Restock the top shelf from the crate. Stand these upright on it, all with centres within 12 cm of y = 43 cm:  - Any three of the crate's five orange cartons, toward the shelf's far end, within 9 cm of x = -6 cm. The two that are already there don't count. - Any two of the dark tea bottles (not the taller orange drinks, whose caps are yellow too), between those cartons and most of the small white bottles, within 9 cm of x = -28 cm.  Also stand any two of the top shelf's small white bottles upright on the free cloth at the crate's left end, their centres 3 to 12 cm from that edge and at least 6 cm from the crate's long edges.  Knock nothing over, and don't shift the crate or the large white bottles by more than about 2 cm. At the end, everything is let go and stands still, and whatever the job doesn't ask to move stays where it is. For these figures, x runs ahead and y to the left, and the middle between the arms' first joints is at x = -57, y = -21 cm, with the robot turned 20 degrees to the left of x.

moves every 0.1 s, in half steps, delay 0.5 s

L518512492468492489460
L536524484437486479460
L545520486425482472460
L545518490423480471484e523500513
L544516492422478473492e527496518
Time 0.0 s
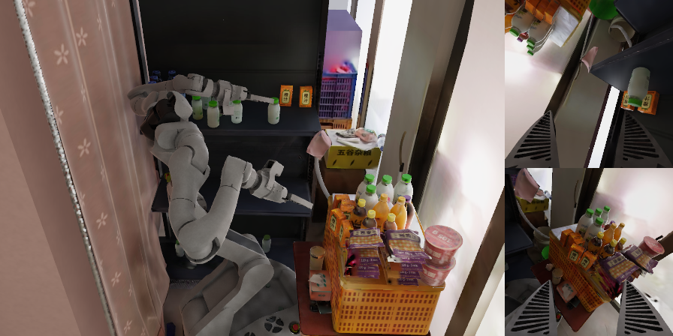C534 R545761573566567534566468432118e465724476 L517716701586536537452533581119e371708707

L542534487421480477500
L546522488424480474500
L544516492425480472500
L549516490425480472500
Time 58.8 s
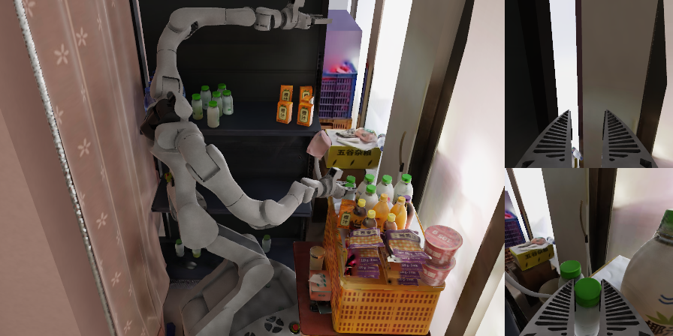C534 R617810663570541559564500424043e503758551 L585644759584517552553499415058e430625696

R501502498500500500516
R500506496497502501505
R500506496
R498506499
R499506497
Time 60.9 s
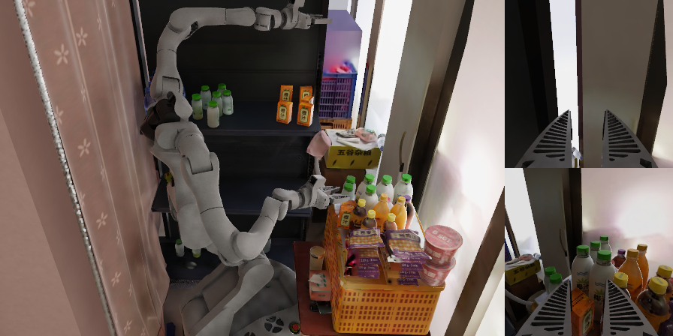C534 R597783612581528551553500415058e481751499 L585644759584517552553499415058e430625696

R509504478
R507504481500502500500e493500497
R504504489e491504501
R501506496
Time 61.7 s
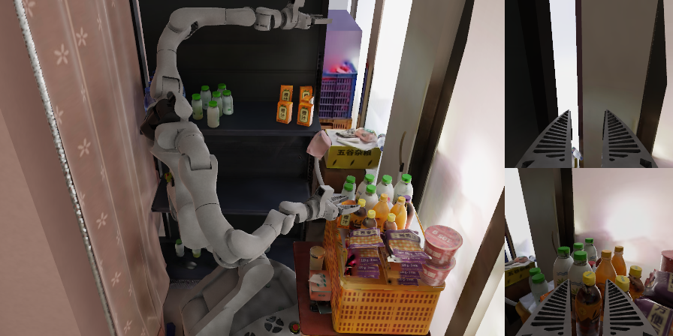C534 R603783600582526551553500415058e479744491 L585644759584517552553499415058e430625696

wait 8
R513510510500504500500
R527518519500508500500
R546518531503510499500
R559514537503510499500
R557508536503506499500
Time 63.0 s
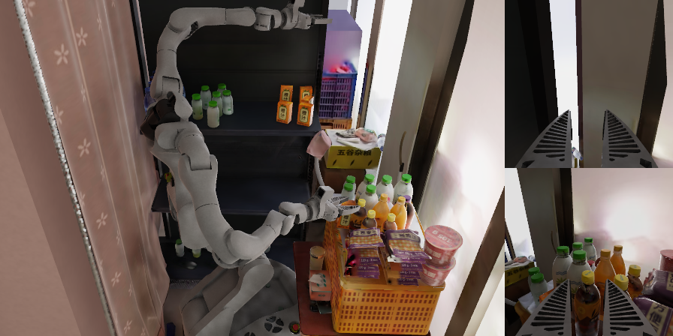C534 R603783599582526551553500415058e479746493 L585644759584517552553499415058e430625696

R550500531
R538500524
R529500520
R516498515
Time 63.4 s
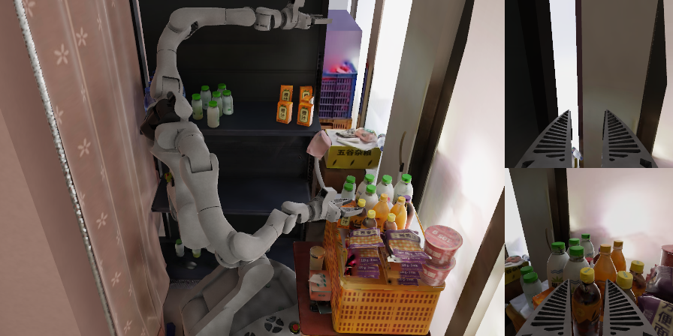C534 R610789604584527546548500412058e481752500 L585644759584517552553499415058e430625696

R505496509
R500498506
R498500506
R498498506
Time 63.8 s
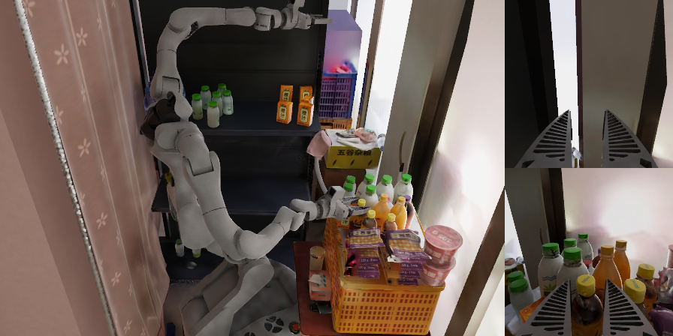C534 R618790608585526545547500412058e485756508 L585644759584517552553499415058e430625696

R500498506
R500498506
R498498506
R498498506
R498498506
R498498506
R498498506
R499498504
R499498504
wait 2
R502498501500500500460
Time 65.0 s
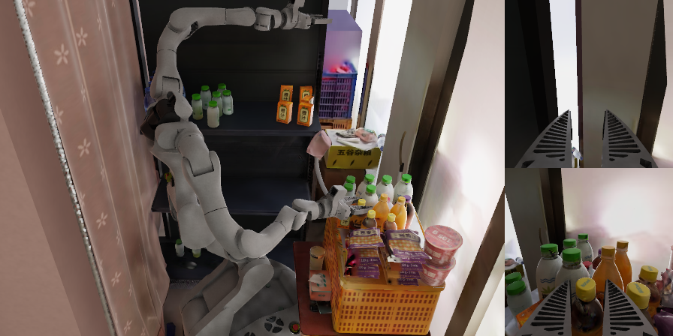C534 R619790608585526545547500412058e486757510 L585644759584517552553499415058e430625696

R502498501500500500460
R500500500500500500460
R500500500500500500470
R500500500500500500471
R500500500500500500471
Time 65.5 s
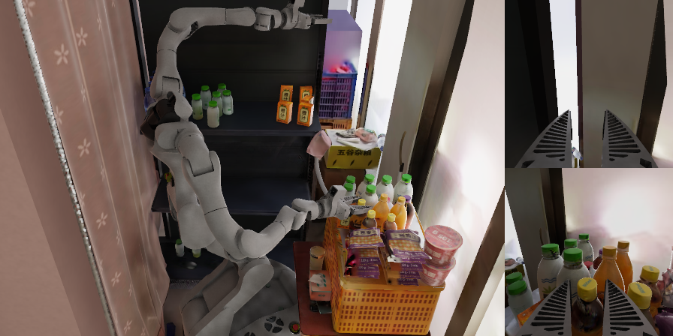C534 R619790609585526546547500412041e486757510 L585644759584517552553499415058e430625696

R500460500
R500420500
R505374498
R504360500
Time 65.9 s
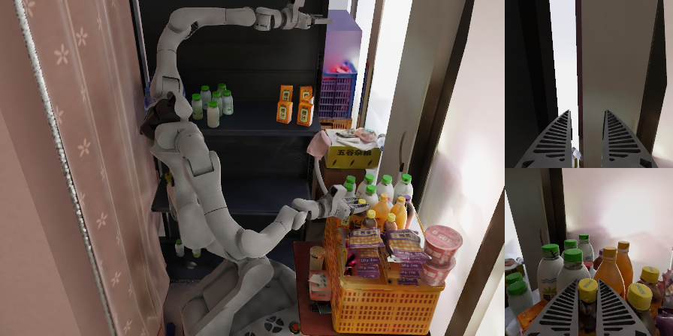C534 R618790609585527546547500412030e487756509 L585644759584517552553499415058e430625696

R491354505
R480356513499496497490
R453370531501490498490
R432380540501488496490e522482500
R419400558501486498490e524498520
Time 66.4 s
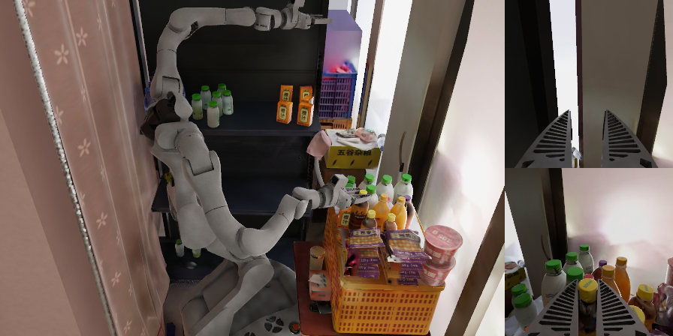C534 R618768609585527545547501412029e492751505 L585644759584517552553499415058e430625696

R417412572501488498490
R422414592501476498490
R426414604503464497490
R435420603503466497490
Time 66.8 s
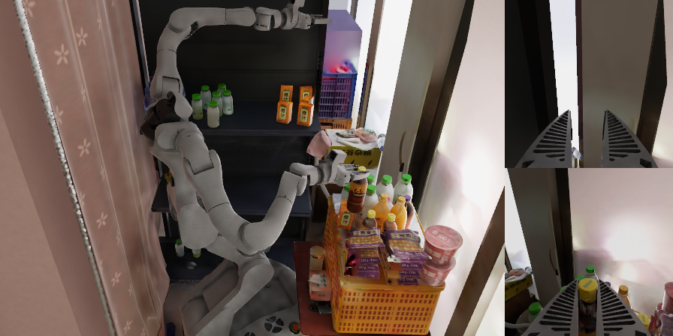C534 R610746614583526550551500414029e498746505 L585644759584517552553499415058e430625696

R436426606501470498490
R437420608503472499490
R440414607503474497490e561480589
R433422607503472497490e554480591
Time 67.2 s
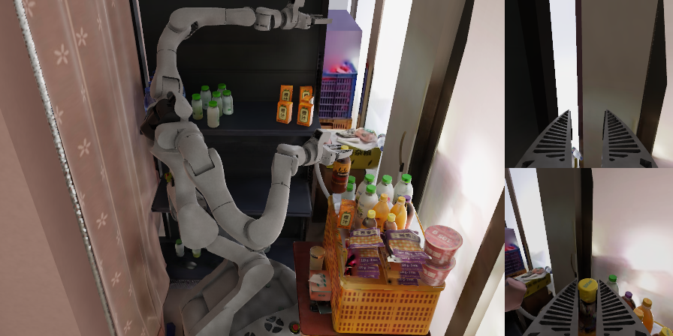C534 R594731631573527563565500424029e506744511 L585644759584517552553499415058e430625696

R426430610503472499490
R415446608503474499490
R410454606503478499490
R407468603503478499490
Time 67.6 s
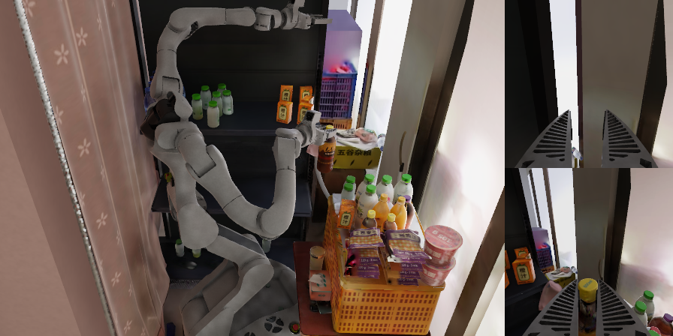C534 R580720652559527576579500439029e517740523 L585644759584517552553499415058e430625696

R403472603504478500490
R403476601504480500490
R403476601503482499490
R405474602503480499490
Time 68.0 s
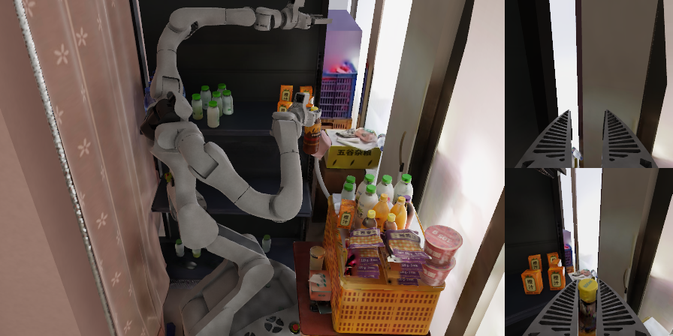C534 R562712676543527586589500455029e524737542 L585644759584517552553499415058e430625696

R405474602504480500490
R414478608504482501490e479486591
R419480616504482501490
R432486626502488501490
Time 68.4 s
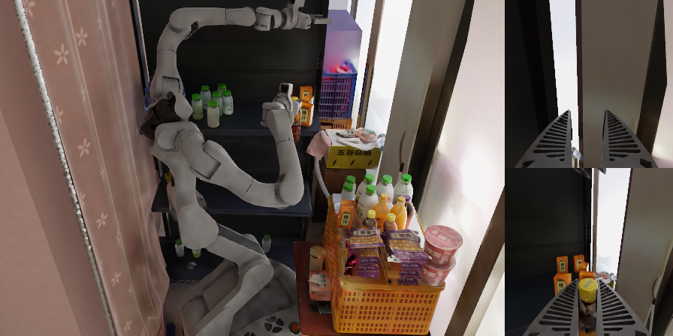C534 R544711693532527591594500467029e524736556 L585644759584517552553499415058e430625696

R446486629502492501490
R457482634504494500490
R463486634504494501490
R470496613504494501490
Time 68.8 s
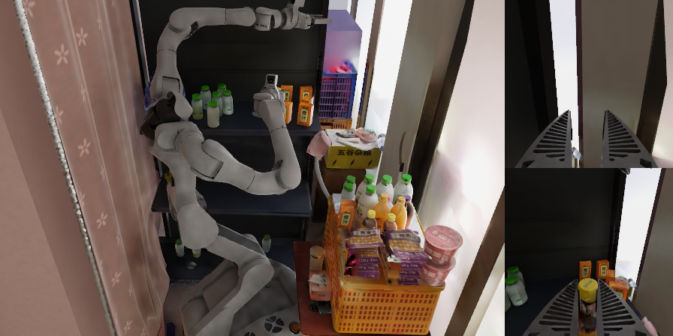C534 R527709715520527594598499480029e521732573 L585644759584517552553499415058e430625696

R474504591
R484518556
R491524529
R498524510
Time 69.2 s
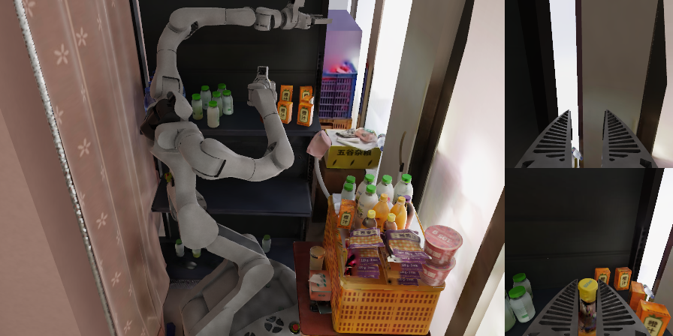C534 R518711743514527595599500485029e515725590 L585644759584517552553499415058e430625696

R500524504
R504516501
R504512501
R504502501
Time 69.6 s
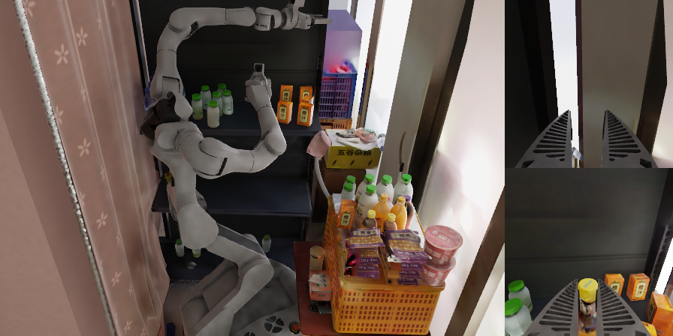C534 R515715753513527595599499486029e510723596 L585644759584517552553499415058e430625696

R502496501
R502496501
R504496501
R504496501
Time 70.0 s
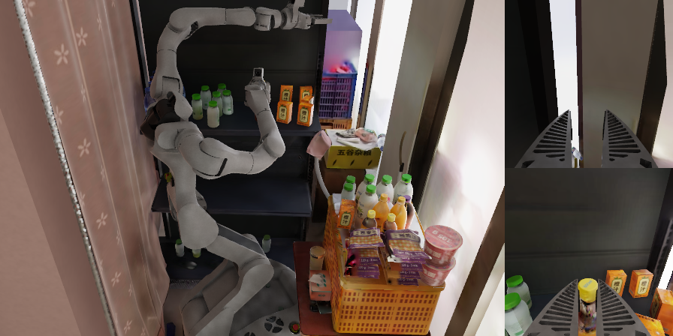C534 R515720754513527595599499486029e510725596 L585644759584517552553499415058e430625696

R502496501
R503496499
R503496499
R504498501
R504498501
R502496501
hold
hold
R502498501502500501527
R502498501502500501527
R502498501502500501525
R503500499500500500505
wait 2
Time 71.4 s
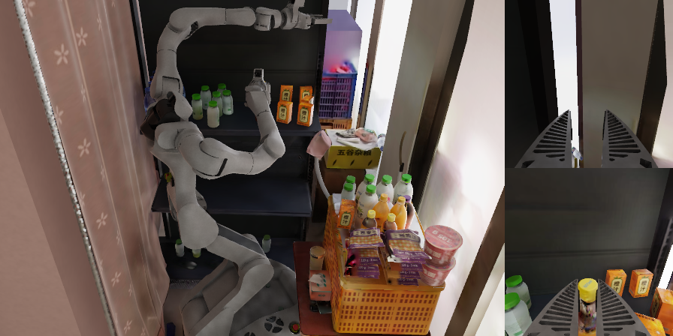C534 R515720754513526596599500486030e510725595 L585644759584517552553499415058e430625696

hold
R497488464
R492472430
R499474396
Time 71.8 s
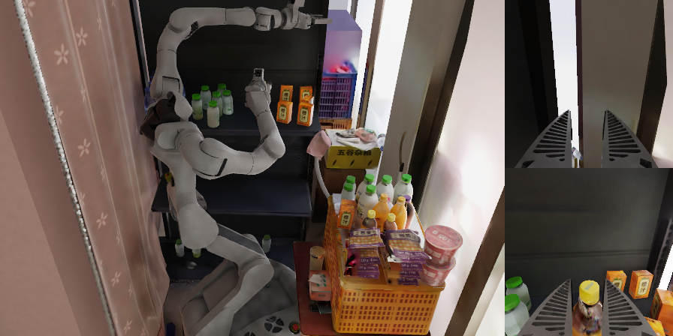C534 R515720754513526596599500486054e511726594 L585644759584517552553499415058e430625696

R505482379
R535508376499512502500
R555532380499522502500
R563550385499522502500
R567554391499520502500e480570421
R574556392499522502500e471568422
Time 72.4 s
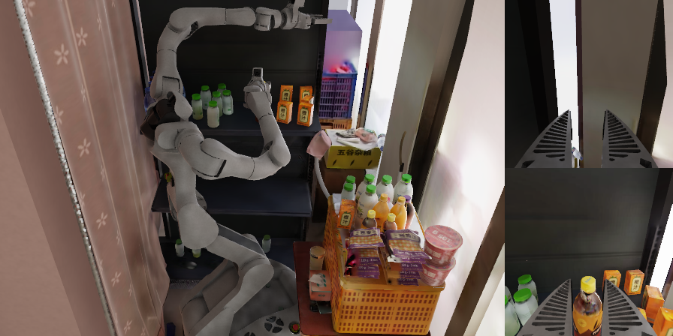C534 R514712736513525596599500487054e515731585 L585644759584517552553499415058e430625696

R572560391499522502500
R572558391499520502500
R576554391499520502500
R573554389499522502500e457542407
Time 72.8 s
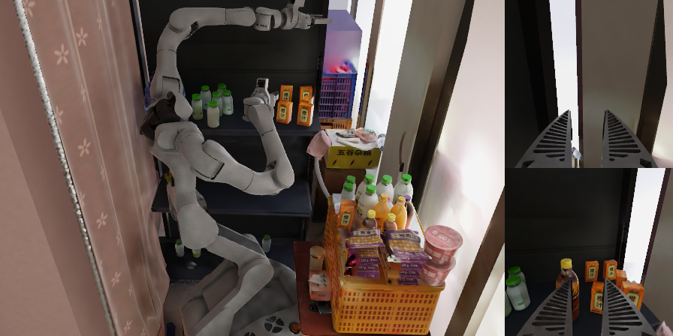C534 R526717713527523593596500472054e516741569 L585644759584517552553499415058e430625696

R568556389500522500500e448542410
R557566389497522501500
R558564388497524503500
R561558386499526504500
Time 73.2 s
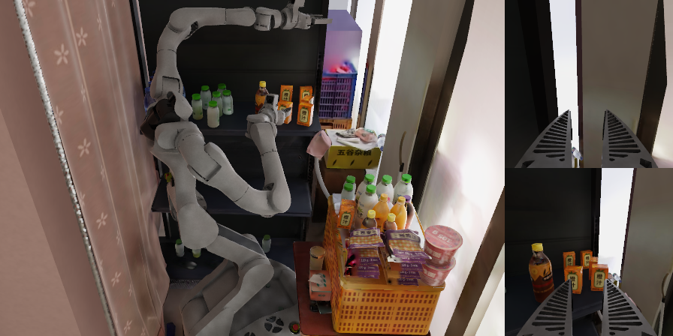C534 R543727689542523588590500457054e509752549 L585644759584517552553499415058e430625696

R561558386499524502500e434514413
R559560386497524501500e427508414
R551568389496522505500
R553564390499522504500
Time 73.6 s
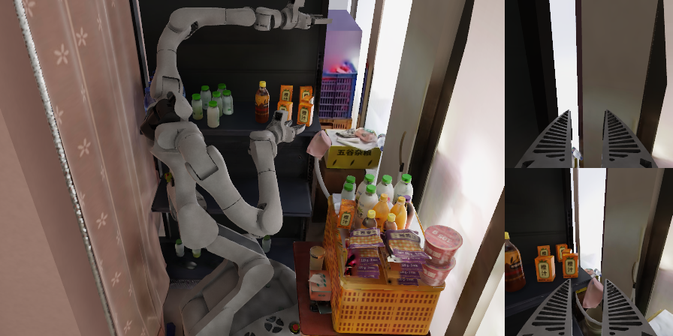C534 R554735670554523581583500445054e502757533 L585644759584517552553499415058e430625696

R556562387499522502500
R554564386499522504500
R554564386499522504500e436484444
R556566389497526503500e437494464
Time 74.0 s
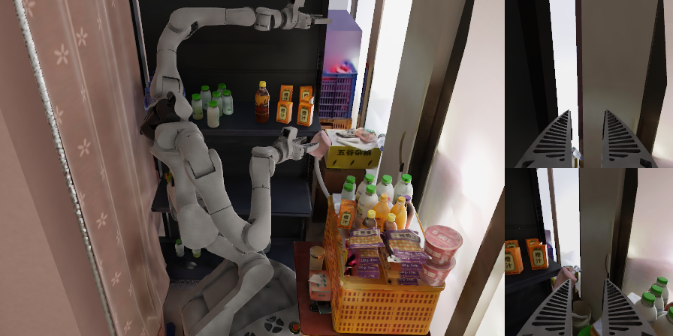C534 R567744647567523570572499431054e490758516 L585644759584517552553499415058e430625696

R555572391499528504500
R561570395500524504500
R564574401500518504500
R564576409499514502500
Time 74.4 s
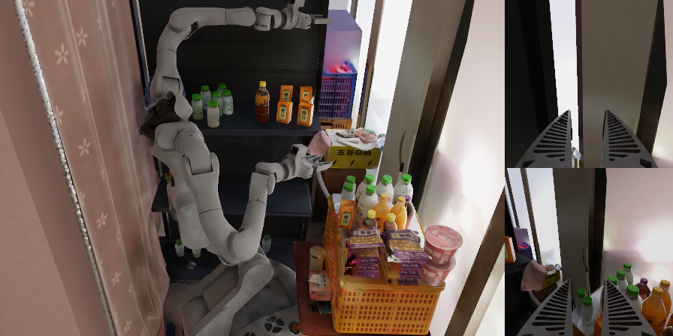C534 R580753625578522559561499421054e480754502 L585644759584517552553499415058e430625696

R564576416499516502500
R554564431499514502500
R543550446499512502500
R531538461499508502500
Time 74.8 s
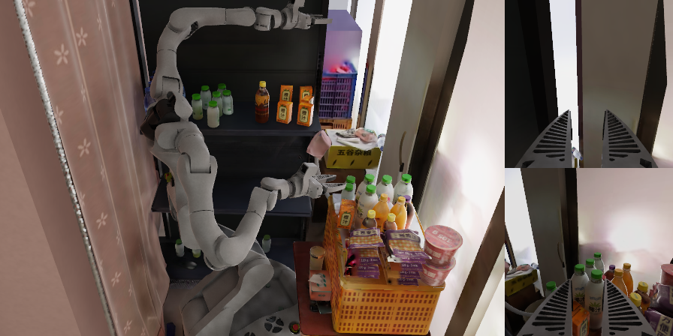C534 R594768602586524545546500411054e471753498 L585644759584517552553499415058e430625696

R525526471502506501500
R519516480502506501500
R515514484
R512510487
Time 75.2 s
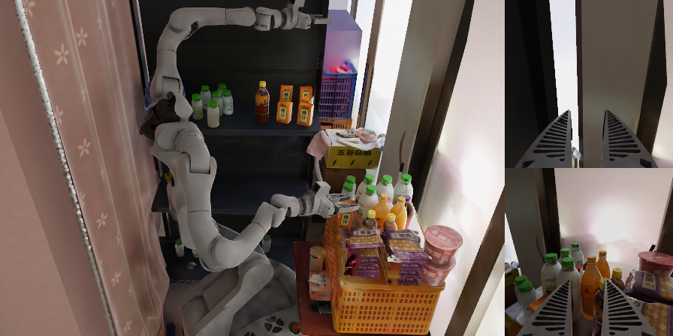C534 R604780590589526537538499408054e468754497 L585644759584517552553499415058e430625696

R508508490500502500500
R507502494
R503500497
hold
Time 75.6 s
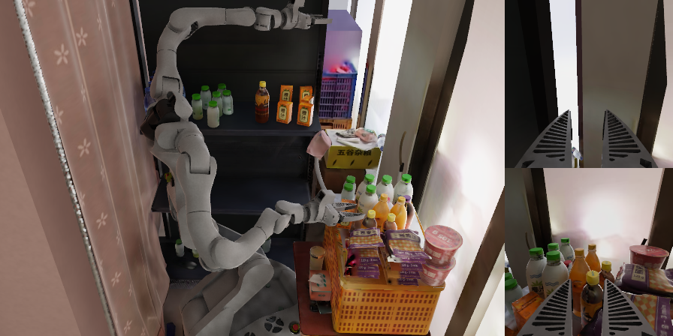C534 R607783586590526535536500407054e468755498 L585644759584517552553499415058e430625696

hold
hold
R512508503
R525514508
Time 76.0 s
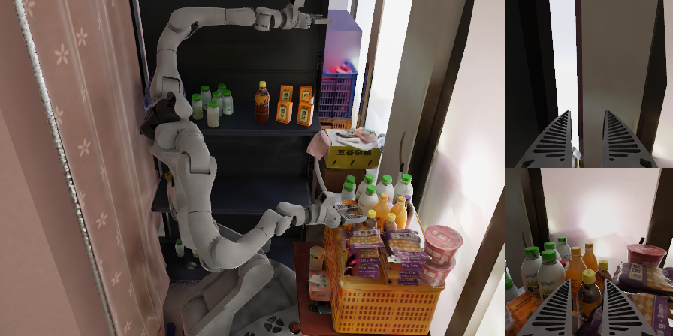C534 R608784585590526534535500406054e468755499 L585644759584517552553499415058e430625696

R540514514
R550514516
R553512517
R555508518
R547504517
R540502514
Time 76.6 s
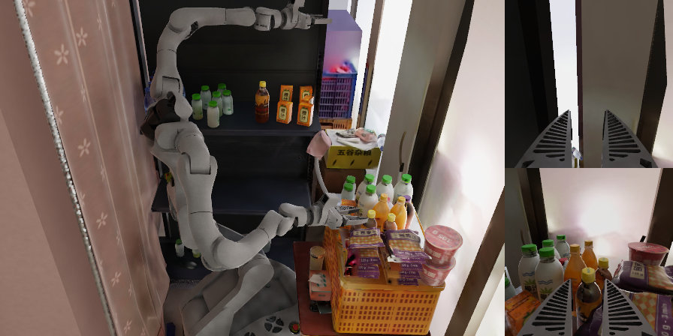C534 R612787586590527534535500406054e471757502 L585644759584517552553499415058e430625696

R530502512
R524502510
R513502505
R506500502
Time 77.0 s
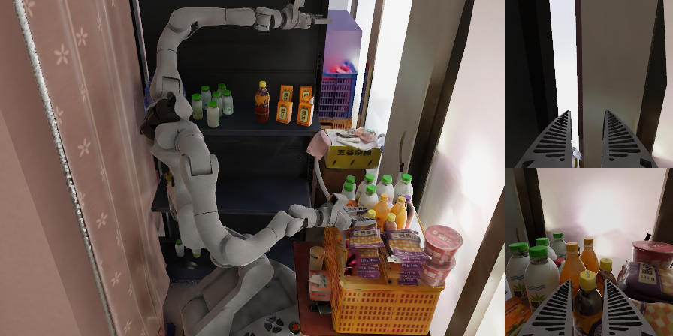C534 R622790589590527534535500406054e477760508 L585644759584517552553499415058e430625696

hold
hold
hold
R499502502500500500460
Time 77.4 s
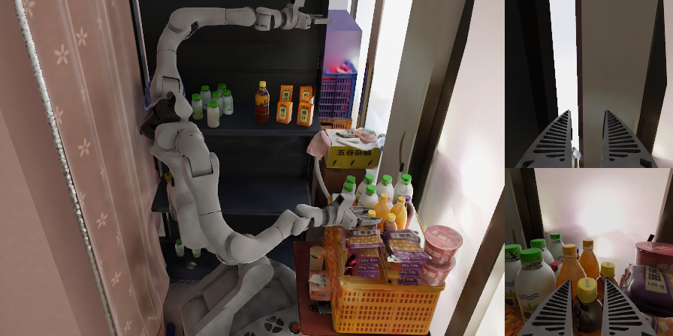C534 R626791591591526534535500406054e480761512 L585644759584517552553499415058e430625696

R499502502500500500460
R499500502500500500464
R500500500500500500469
R500500500500500500469
R500500500500500500469
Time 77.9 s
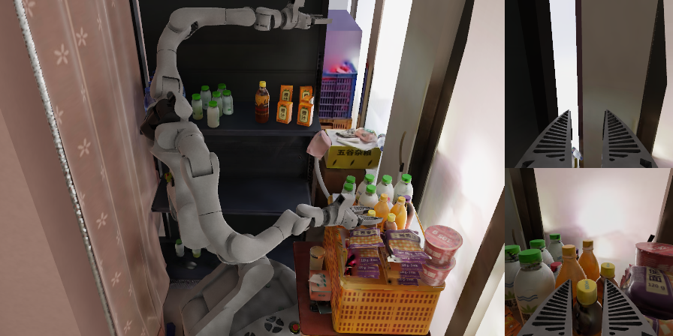C534 R626791591591526534535500406034e480761512 L585644759584517552553499415058e430625696

R500460500
R500422500
R503374499
R500358500
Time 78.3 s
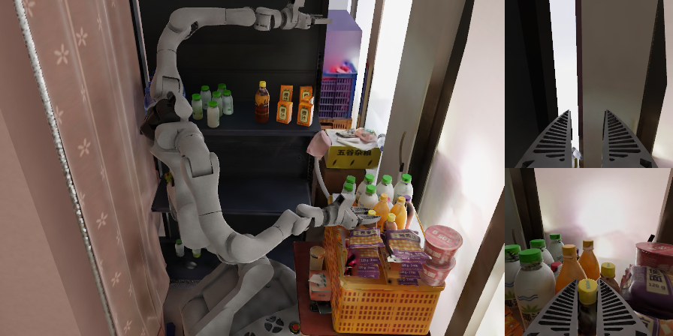C534 R626791591591526534535500406031e481760512 L585644759584517552553499415058e430625696

R484346509
R464350516499496497490
R428372534501490498490
R406388542499486497490
R395416563498486499490
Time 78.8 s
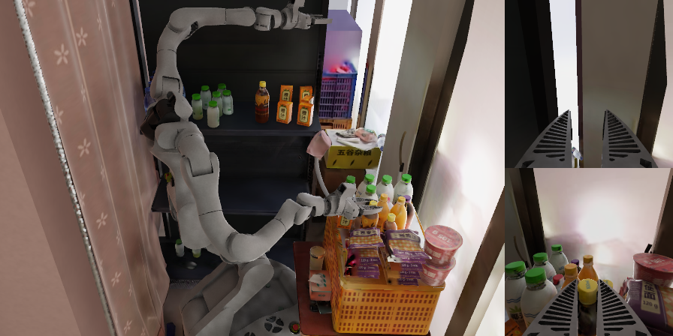C534 R626772591590527533534500406031e484757509 L585644759584517552553499415058e430625696

R400424576499488497490e526514538
R419424605503474499490e542508547
R435426625503462499490
R449428628501464496490
